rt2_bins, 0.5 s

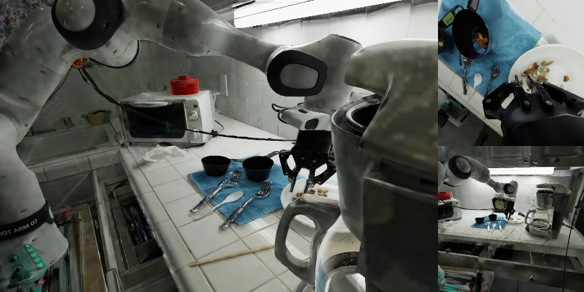R 598 -320 34, -14 16 -98, 62 -75 -22, 28. Camera 162 -696 374, 47 81 -36, 85 -52 -7

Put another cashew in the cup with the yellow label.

0 129 127 124 128 128 128 174
